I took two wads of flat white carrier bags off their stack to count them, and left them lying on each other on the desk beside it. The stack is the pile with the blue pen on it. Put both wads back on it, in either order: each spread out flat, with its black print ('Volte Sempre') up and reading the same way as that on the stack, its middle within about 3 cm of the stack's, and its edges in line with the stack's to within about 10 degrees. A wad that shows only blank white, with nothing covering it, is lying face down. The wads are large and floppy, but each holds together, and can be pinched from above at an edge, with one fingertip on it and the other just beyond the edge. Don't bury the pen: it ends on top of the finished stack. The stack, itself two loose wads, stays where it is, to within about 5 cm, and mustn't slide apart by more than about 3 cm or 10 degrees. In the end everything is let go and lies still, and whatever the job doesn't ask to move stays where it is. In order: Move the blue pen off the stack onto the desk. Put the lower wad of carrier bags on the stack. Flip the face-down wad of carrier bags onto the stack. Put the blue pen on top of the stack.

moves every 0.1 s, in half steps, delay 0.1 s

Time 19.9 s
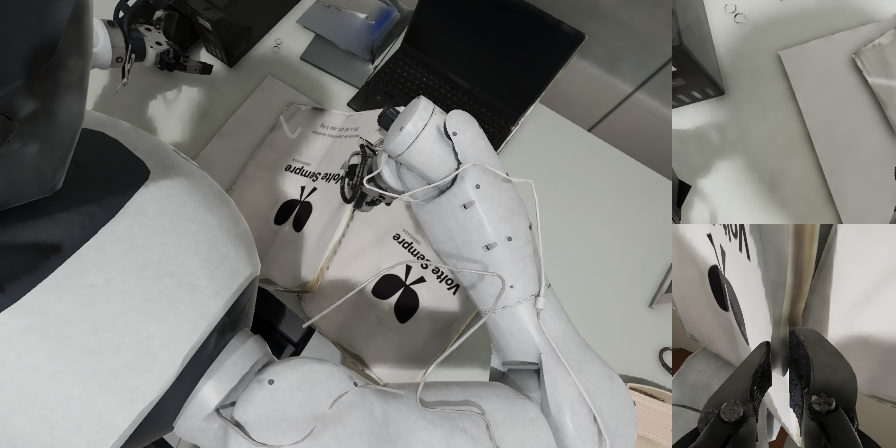C572 R512667313469594516583535456009e560616231 L435663392565557549561499421120e366651291

R585484421492516485491
R590486417490516481491
R596490412488516479491
R592496417490514481491
R587500421490514485491
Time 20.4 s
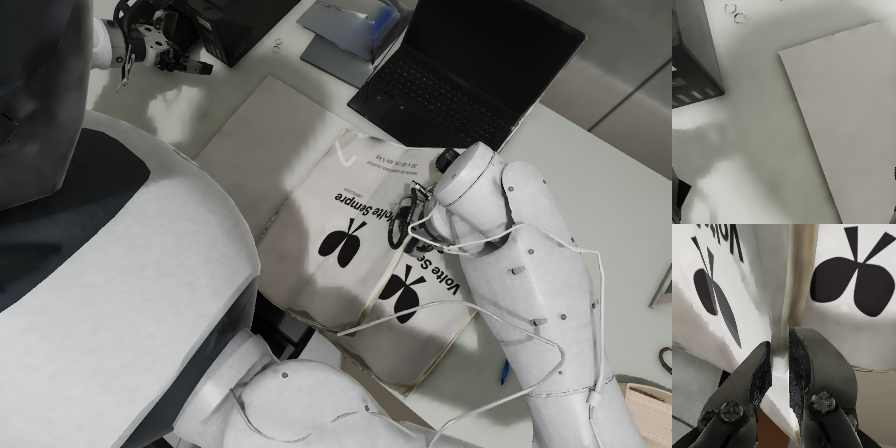C572 R534665291485598510580518443009e560605209 L435663392565557549561499421120e366651291

R587520421491514487491e477466432
R589536421490514485491
R585554423489512487491
R582564430491510489491
R564576439493508495491
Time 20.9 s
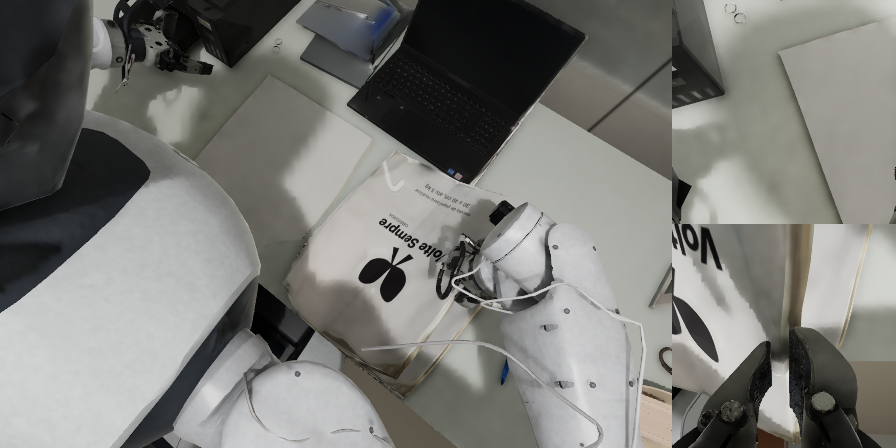C572 R557674272498600503575503434009e555599194 L435663392565557549561499421120e366651291

R551582451496506498491
R535590464
R527596471
R512582483
R505566489
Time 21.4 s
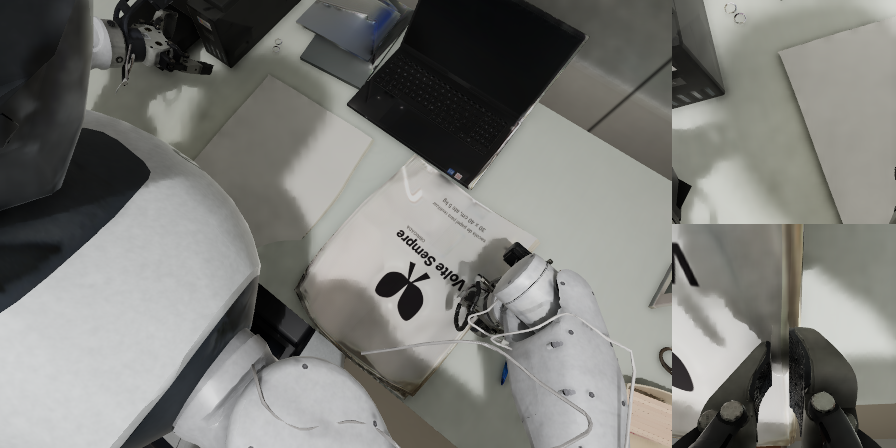C572 R568696262500600501573501431009e554600192 L435663392565557549561499421120e366651291

R502540496
R500522498
R498510500
R498504500
hold
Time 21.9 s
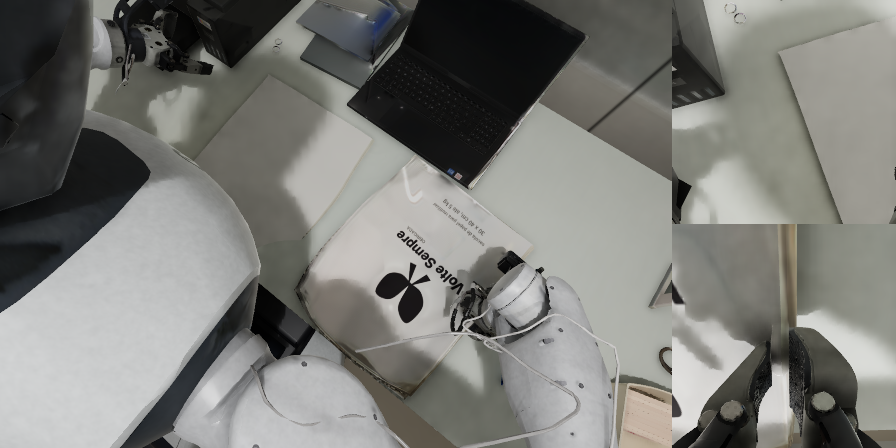C572 R569704261500600501573500431009e555602194 L435663392565557549561499421120e366651291

hold
R498500500500500500529 L514506499492500503460
R498500500500500500529 L526510497485500508460
R498482500500500500523 L551514491475502510460
R498464502500500500506 L567518487469504513460
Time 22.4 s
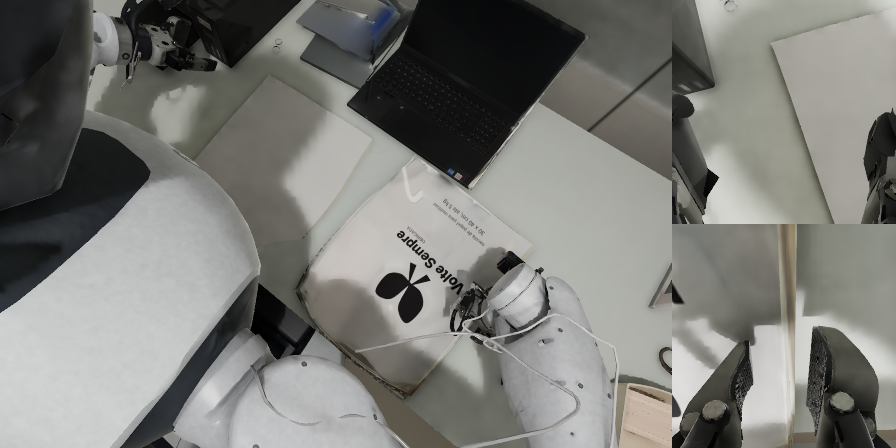C572 R568703261499600500573500431034e555602194 L438666391562565544562495421083e367652297

R507446505 L586522476463508514471e509502618
R507438505 L595528467457508516486e517492629
R524458498506494497500 L595538446458510518500
R539480492508488499500 L600538434457510514500
R562494476510484501500 L595540418461506510500e515474589
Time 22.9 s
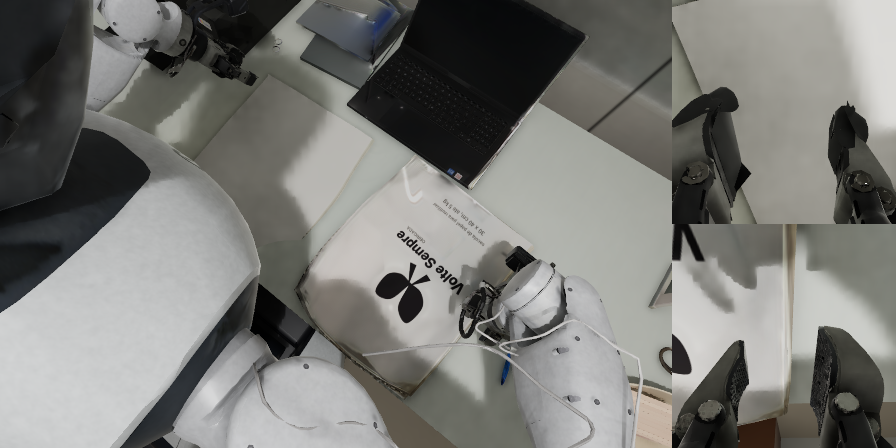C572 R570694260498600502575502434037e553599190 L460674381554583513560473425048e373653323

R579498468514478501500 L584542413467500509500
R592502459516478502500 L581542400471496507500
R596504456515476505500 L580540396472492505500e543510504
R584504460510482503500 L574542392474494503500e534510499
R569504469510486503500 L566546393476494504500
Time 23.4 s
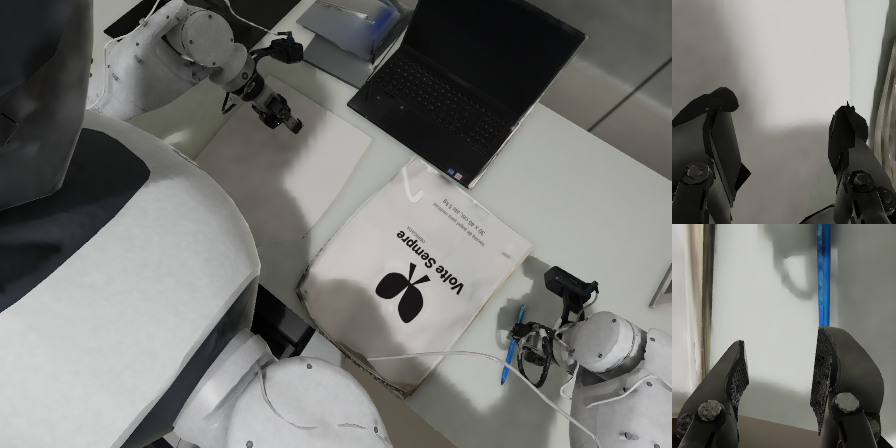C572 R589694252492599513588513454037e551597187 L481684357549587490565456439048e381652332

R546502481508490503500 L553550388478494504500
R533502487504494502500 L545550387482494502500
R514500497 L528546401486494503500e505510473
R506498501 L518538416490496503500e498504482
R502498504 L507528449
